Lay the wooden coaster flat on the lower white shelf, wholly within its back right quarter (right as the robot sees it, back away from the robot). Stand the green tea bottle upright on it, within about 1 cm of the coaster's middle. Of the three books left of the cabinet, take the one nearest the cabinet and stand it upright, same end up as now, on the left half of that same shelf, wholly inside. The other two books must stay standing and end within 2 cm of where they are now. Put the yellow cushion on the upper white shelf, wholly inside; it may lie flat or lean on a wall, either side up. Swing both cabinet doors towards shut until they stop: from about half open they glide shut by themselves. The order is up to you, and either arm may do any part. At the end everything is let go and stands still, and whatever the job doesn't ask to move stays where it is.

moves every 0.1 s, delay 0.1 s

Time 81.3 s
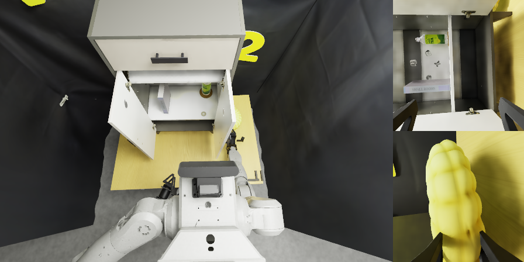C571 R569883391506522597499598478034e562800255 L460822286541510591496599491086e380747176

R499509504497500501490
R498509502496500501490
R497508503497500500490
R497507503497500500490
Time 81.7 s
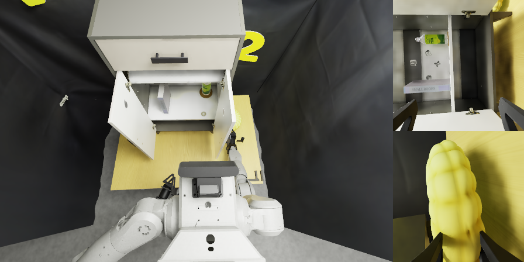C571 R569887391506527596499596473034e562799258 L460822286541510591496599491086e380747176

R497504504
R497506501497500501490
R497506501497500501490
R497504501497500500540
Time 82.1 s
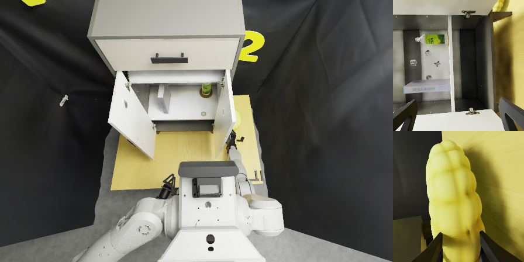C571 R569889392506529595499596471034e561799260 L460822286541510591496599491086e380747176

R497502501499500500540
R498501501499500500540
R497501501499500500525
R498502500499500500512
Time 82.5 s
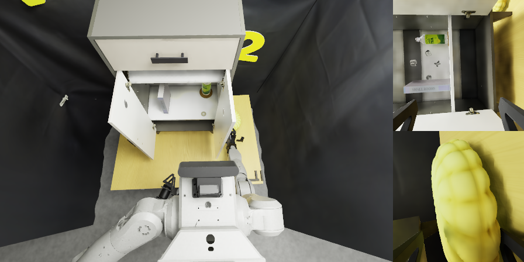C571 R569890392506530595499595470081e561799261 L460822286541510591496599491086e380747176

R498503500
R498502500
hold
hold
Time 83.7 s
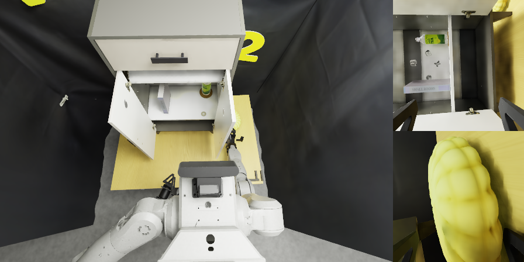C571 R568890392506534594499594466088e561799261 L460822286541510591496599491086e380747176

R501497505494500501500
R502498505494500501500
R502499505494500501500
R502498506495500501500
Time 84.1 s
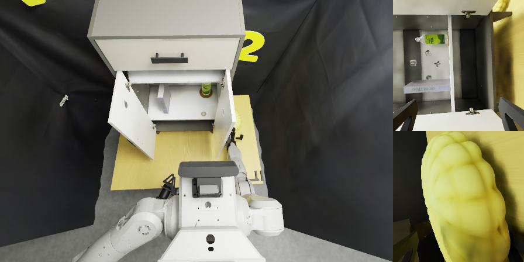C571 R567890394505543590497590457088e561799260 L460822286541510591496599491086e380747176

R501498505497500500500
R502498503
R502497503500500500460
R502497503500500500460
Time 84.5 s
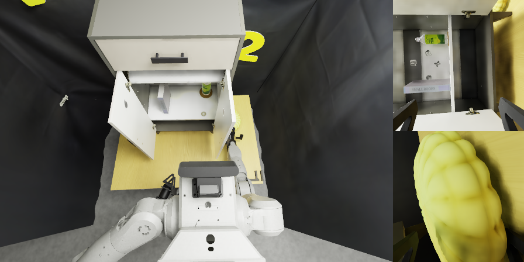C571 R567891394505547588497588453081e561799260 L460822286541510591496599491086e380747176

R502496503500500500460
R502496503501500500464
R501496503501500500474
R500498501500500500477
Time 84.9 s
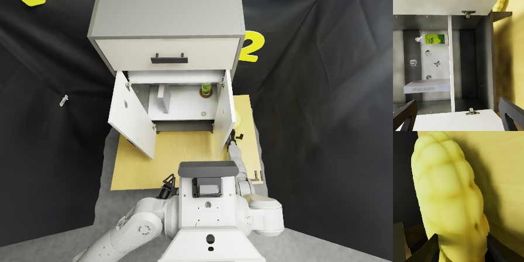C571 R567891395505548588497588452042e561799260 L460822286541510591496599491086e380747176

R500499501500500500477
R500499501500500500477
R500496498501500500490
R500491496502500500490
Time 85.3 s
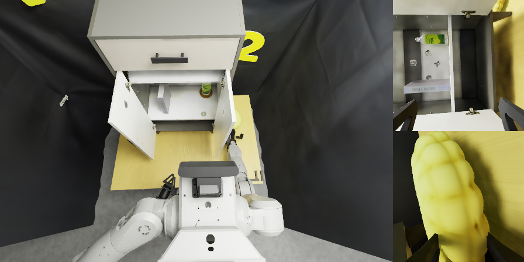C571 R567890395505547588497588453042e561799260 L460822286541510591496599491086e380747176

R499480491505500500490
R499474484507500499490
R499474477507500499490
R500476476507500499490e508504461
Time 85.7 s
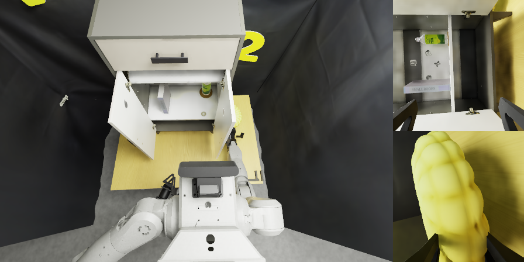C571 R566879394505539592497592461041e562800252 L460822286541510591496599491086e380747176

R500482482505500499490e507502472
R502489488503500499490
R502495495
R500497500
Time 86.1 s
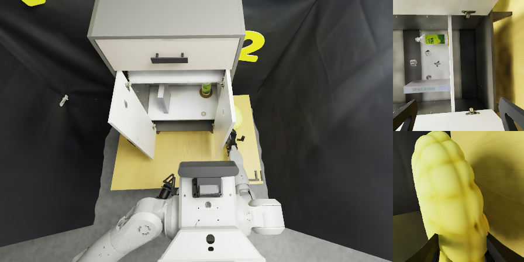C571 R566873388505533594498594467041e564801242 L460822286541510591496599491086e380747176

hold
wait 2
R502499495
R503498490500498500490
R507497479500496500490
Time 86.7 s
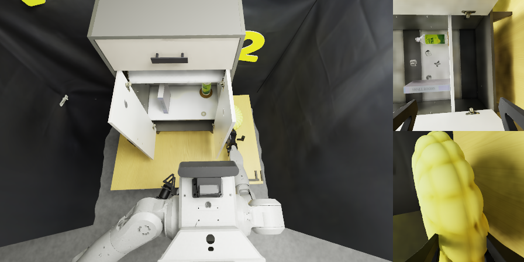C571 R566872388504532595498595468041e565801240 L460822286541510591496599491086e380747176

R511501468499494500490
R513504459498493500490
R514504458498493500490
R514500459499493499490
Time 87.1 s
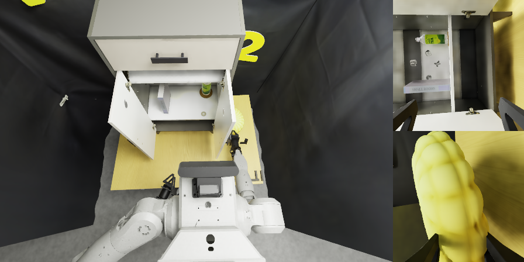C571 R570870378496532595500595468041e571801230 L460822286541510591496599491086e380747176

R513498461499493499490
R512496462500493500490
R513496462500493500490
R512497461500492500490
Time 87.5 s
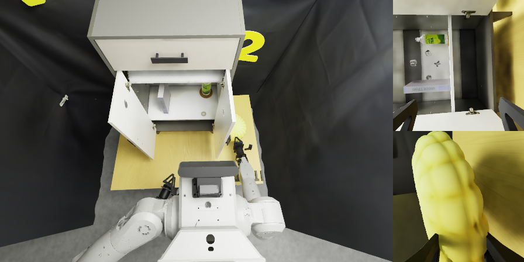C571 R575868364487532594504595468041e580798217 L460822286541510591496599491086e380747176

R512498461499492500490
R513499460499493500490
R513498461499493500490
R512497462499493500490
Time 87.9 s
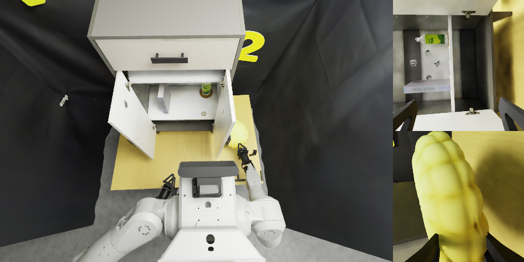C571 R580866350478532592507595469041e589793206 L460822286541510591496599491086e380747176

R512497462499492499490e517485473
R512497461500493500490e516484474
R511498461500493500490
R511499461499493500490
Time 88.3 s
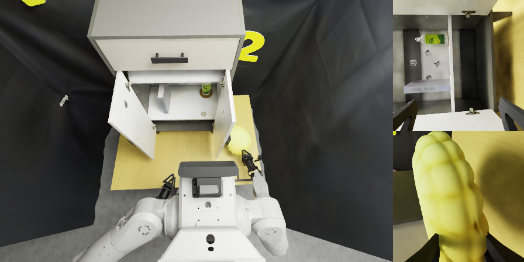C571 R585864337469531590510595471041e596788197 L460822286541510591496599491086e380747176

R511498461499492500490
R512497462499492500490
R513497462499493499490
R512497462499493499490
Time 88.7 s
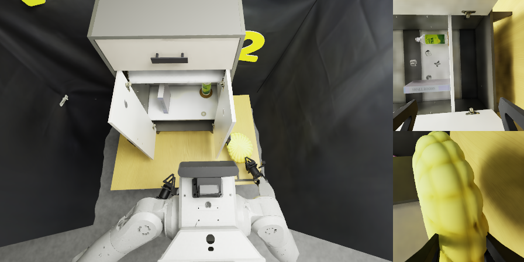C571 R590862321459531586513595472041e606779189 L460822286541510591496599491086e380747176

R510497461499492500490
R508498461499492500490
R508497463499492500490e515480485
R503496464499491500490
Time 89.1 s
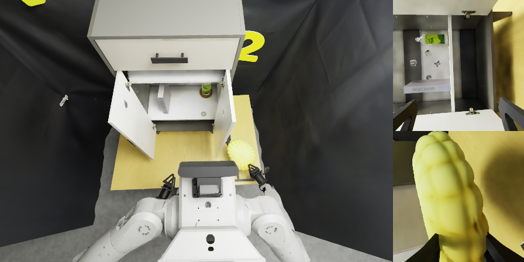C571 R594861309451531581516595474041e612772184 L460822286541510591496599491086e380747176

R498497465499490500490
R494497466499489500490
R491497467499488500490
R485496469499487500490
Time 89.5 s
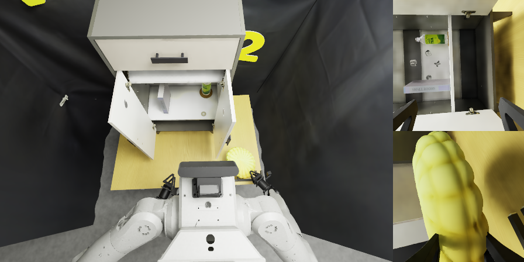C571 R593859297440531574520595477041e618766180 L460822286541510591496599491086e380747176

R482497470499486500490
R477496473499486500490
R475496476499486500490
R472495481499488501490
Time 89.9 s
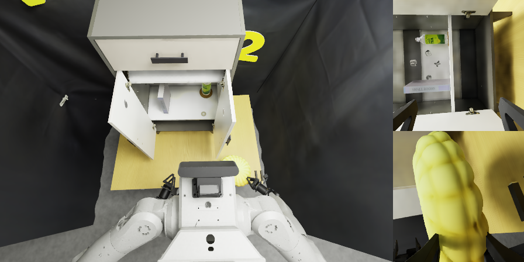C571 R585858286427532560525595481041e624760180 L460822286541510591496599491086e380747176

R472495484499490500490e504496500
R470495489500492500490
R468496491499493500490
R467497495499495500490
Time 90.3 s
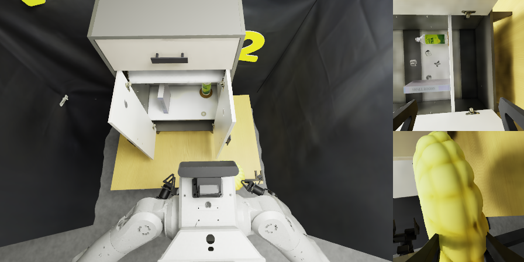C571 R574856280419532550527595484041e626758180 L460822286541510591496599491086e380747176

R467495500500496500490
R466494506
R465493510
R463493511
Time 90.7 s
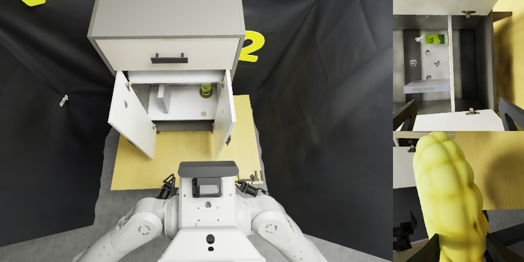C571 R562855279417533545530594485040e624760180 L460822286541510591496599491086e380747176

R463494510e489511502
R463494511500501501490e490511503
R465494513
R466494514
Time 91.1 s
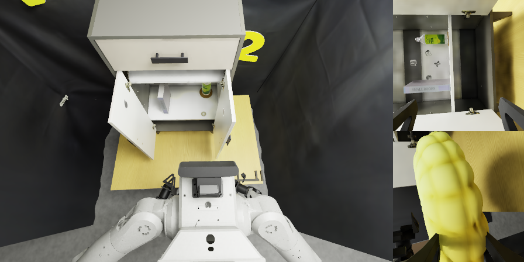C571 R547853281417533544529594484040e619764180 L460822286541510591496599491086e380747176

R464493514500502501490
R462493512
R463493511e485513503
R464494512e486513505
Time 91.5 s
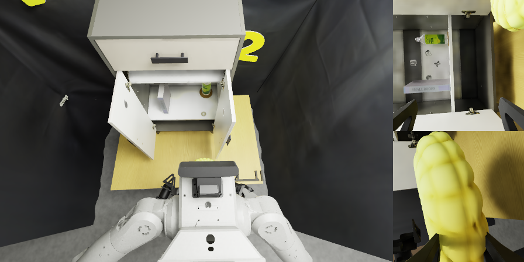C571 R533852286417533545529594483040e613770180 L460822286541510591496599491086e380747176

R465493513
R466492514501502500490
R464491514
R463488514
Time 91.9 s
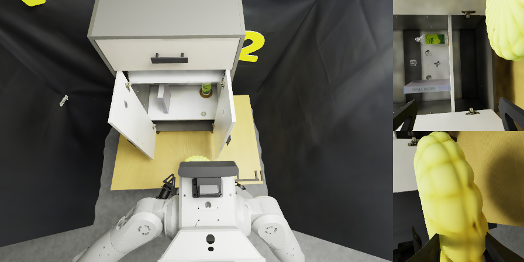C571 R520850290418534546530594484040e606775182 L460822286541510591496599491086e380747176

R466485516
R469478520
R472474523
R473468525
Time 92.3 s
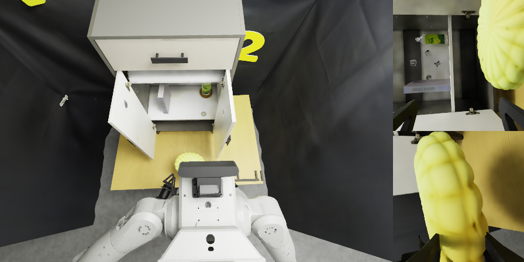C571 R506844296419534547530594483040e597781184 L460822286541510591496599491086e380747176

R473465526
R475459528
R478457530
R485465524
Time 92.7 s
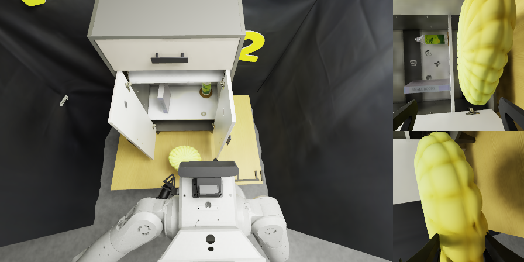C571 R498832305419535546530594483040e591785187 L460822286541510591496599491086e380747176

R490475517
R495489506
R497497501
hold
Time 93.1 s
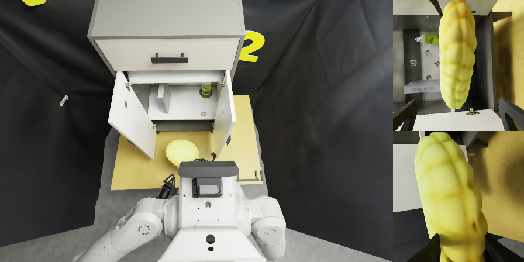C571 R494824311418533547529594485039e587787190 L460822286541510591496599491086e380747176

R499500498
R499501498
R499501498
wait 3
L501501505
L502502509
L504505520e493513523
L507508528500501500500e494518529
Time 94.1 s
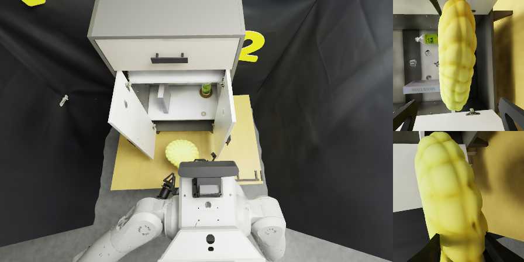C571 R494824311418533547529594484039e587787190 L461822288540510591497599491086e380749178

L508507535e497521529
L504503540503500502500
L504499524
L507500515
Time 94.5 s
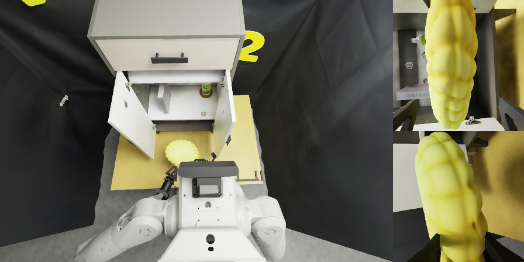C571 R494824311418533547529594484039e587787190 L463824302541509591496600492086e380757187

L509502511e502509510
L508501512e501508511
L503497517
L502498515
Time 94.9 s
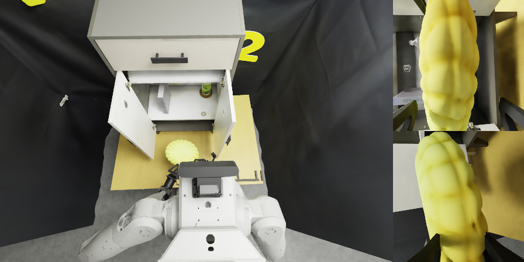C571 R494824311418533547529594484039e587787190 L467826304542510590496599491086e381760189

L503500510
L503500508
L504500507
L503501504
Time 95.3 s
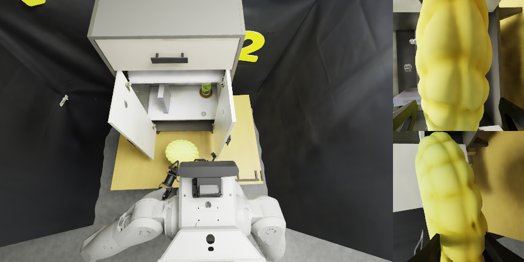C571 R494824311418533547529594484039e587787190 L467825308541510591495600491086e382762191

L503500505
L503501505
L502500505
L501500503500501499460
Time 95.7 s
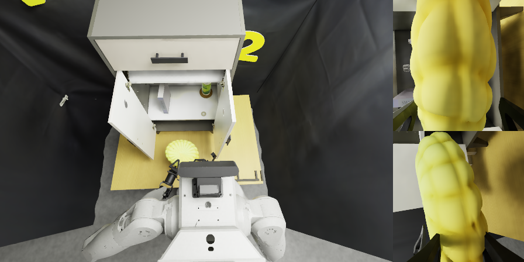C571 R494824311418533547529594484039e587787190 L468825310540510591496600491086e383763192

L501500500499501500460
L500501499499500500460
R499497501500499500482 L500501499500500500466
R499497501500499500482 L500501499500500500469
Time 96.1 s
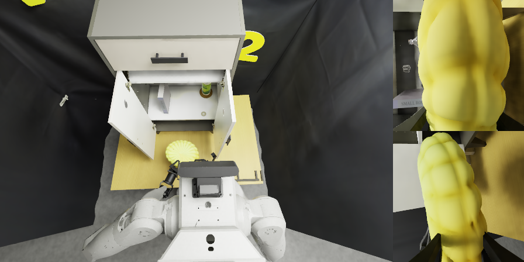C571 R494824311418534547530594483037e587787190 L468825311541510591496600491050e383764193

R499497500500500500482 L500500500500500500469
L500500500500500500469
R499498500
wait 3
R499500500500500500540
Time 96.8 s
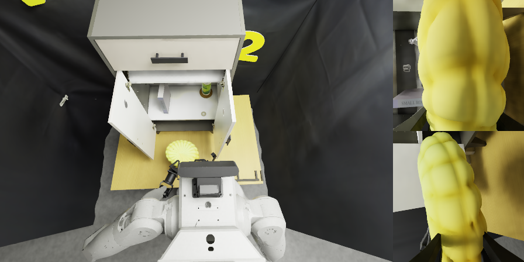C571 R494824311418534547530594483036e587787190 L468825311541509591497600491050e383764193

R500500500500500500540
R500500500500500500540
R502504500500500499524
R502505500499500499511
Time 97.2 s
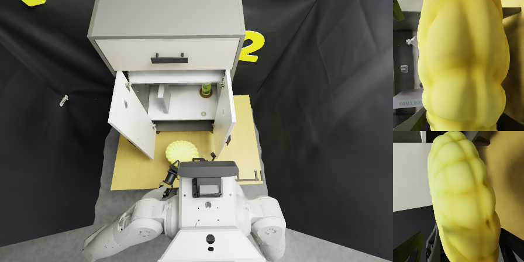C571 R493822311418532547528595484082e587787190 L468826311541511591495599490050e383764193

R502504500
R501502500
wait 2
R505501497
R509501494
R517500490
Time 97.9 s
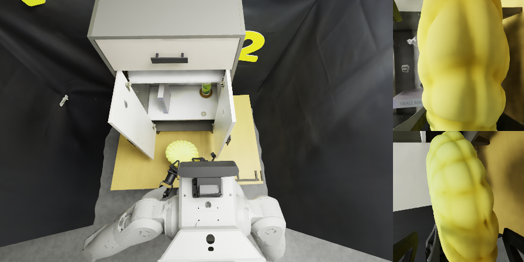C571 R494823310418533547528595484088e588787189 L468826311541510591496599490050e383764193

R524501484500501500500
R525499485501505502488
R523500487502508503488
R517499492502509503477 L500485504
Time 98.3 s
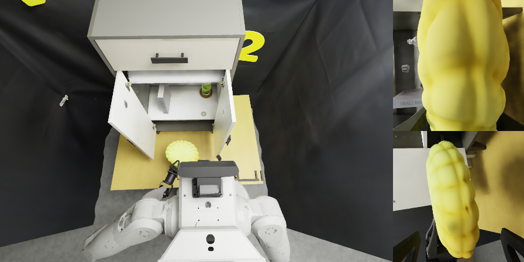C571 R504823307420531551526595484080e592783184 L468826311541510591496599491050e383763193

R513498497502509503484 L500471509
R510496501502509503492 L500466510
R512497503502508503486 L498468511500499501490
R513497503502507502486 L500469509499498501490
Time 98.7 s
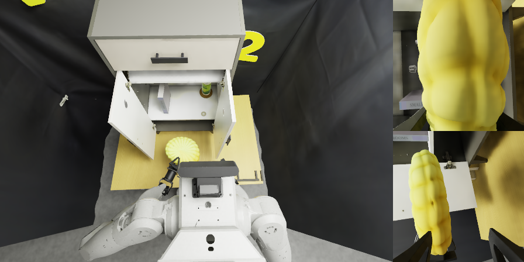C571 R509822306425525562519597484053e592778177 L468814315541510591496599491050e379761194

R515498503501507502493 L502464509
R510499501501505501500e506496497 L501476507
R510499502500504501489e509496499 L500477508500498500490
R515499504500504501489 L501473510499496501490
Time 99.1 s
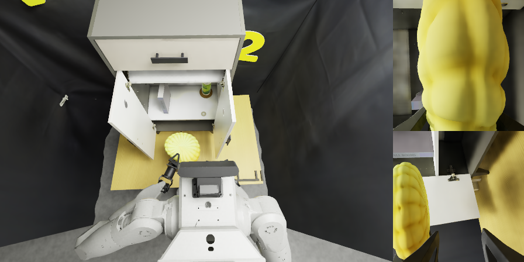C571 R513821308430523568516597484042e591777175 L469803318540510591496600491050e376758196

R521498506501505500494 L503463511501496500490
R514499503501503500500 L503472508
R512499502500502500492 L502477508500498500490
R517499505499503500492 L501472511500496501490
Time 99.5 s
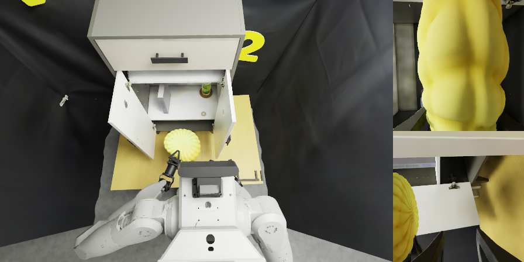C571 R520821310434523571515597483032e593776174 L470793320535511593497599489050e376758197

R522499506499503499495e515496502 L502461514502496500490
R515500504e516496504 L502471511502498500490
R516500504500501498490 L502474510501497500490
R520499506499502499490 L502471510500496501490
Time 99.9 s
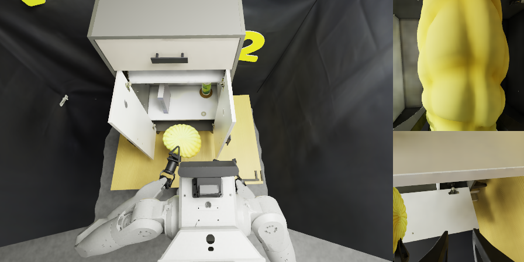C571 R526821312436524573516597482023e597775175 L471782324531511594497599489050e376759199

R522499507499503499495 L504461513501496500490
R514500503 L503470510
R512500503499502500493 L502472510502498500490e510513503
R516500505499503500493 L502470511500496501490e514517504
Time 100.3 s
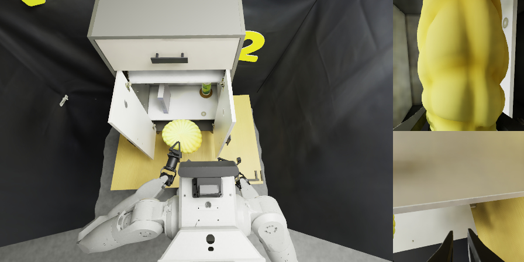C571 R534821315439525575516597481014e599774176 L472771328527511596497599489050e377762203

R520501507499503499500e511497503 L504462512501495499490
R514501505e512497504 L503469510503497498490
R511500507499502499500 L501471511503498500490
R512500511499504499500 L502470511500497501490e519522511
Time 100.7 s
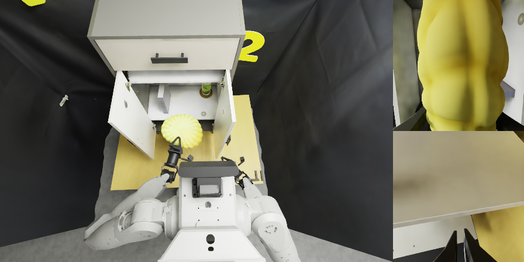C571 R540821317441527576516596478007e602774177 L473760332523512597497599489050e382770207

R513499514499505499500 L503461513501496500490e527529514
R509498512500504500500 L503466510503496498490
R506498514500504500492 L503470510502497498490
R505499517500505500492 L502469511500497500490
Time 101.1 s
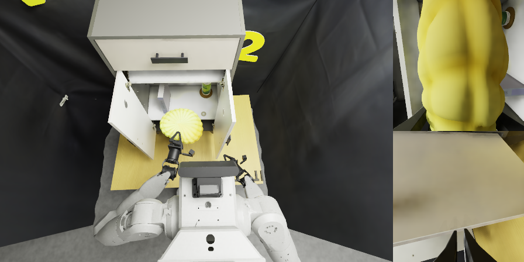C571 R544821321445528579516596477004e601775178 L474749335519511598498599489050e389777212

R506499521499507499500 L503460514502496500490e533529529
R503498516500505500500 L502465511504497499490e535527515
R500498516500504500500 L503469510502497499490e537527520
R500500519500506500500 L504468510500496499490
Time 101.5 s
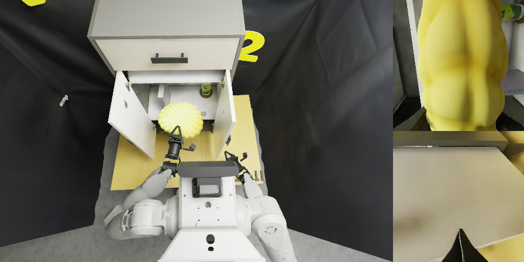C571 R545821327451530582516595475000e598778180 L474738339514512598498599489050e396784222

R500500524499507500500 L504457513502496499490
R498497517500505501500 L501464510504497499490
R499497512 L502467510503497499490e532515536
R500499508500502500500 L503466511501497500490e539515544
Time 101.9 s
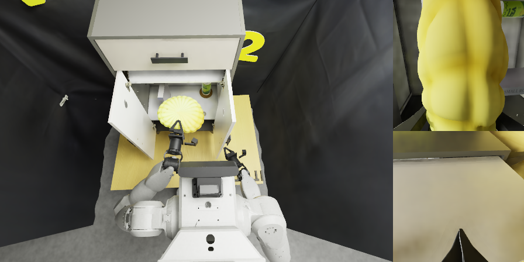C571 R544820334457530585513595473000e593783184 L475726343509511599498599489050e408791238

R501501508500503499500 L505461513500497499490e542511557
R500500507 L503465511503497499490e528505546
R499499504 L502465512503497499490e524500548
L503466514
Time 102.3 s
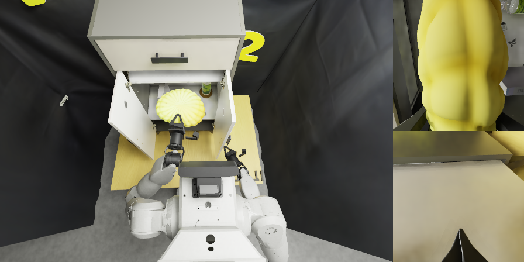C571 R544820336459530586513595473000e592784185 L476715346506511599499599489050e418793252

L503464516500498500490
L501469512502498500490
L500470516e519491540
L500472522
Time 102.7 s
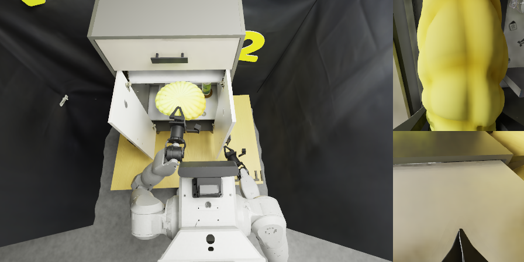C571 R544820336459530586513595473000e591784185 L477705350504511599499599489050e425791269

L501478521
L500479524502498500490
L499487530
L500494536
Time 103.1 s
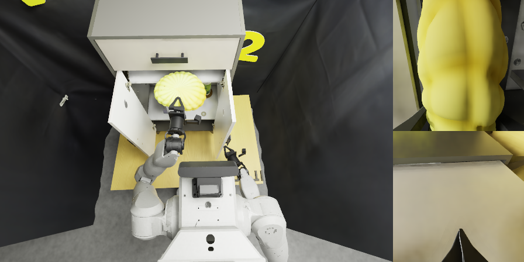C571 R544820336459530586513595473000e591784185 L477697359503510599499599490050e429787281

L500497537500498500490e512495513
L499499536e512496512
L500500537
L500500537500498500490
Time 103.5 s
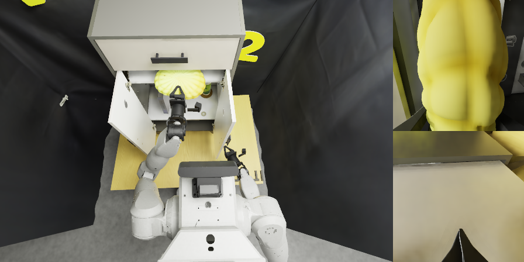C571 R545820336459530586513595473000e591784185 L477697373501510599499599490050e433785286

L499499537
L499499536
L499500536499499499490
L499501537
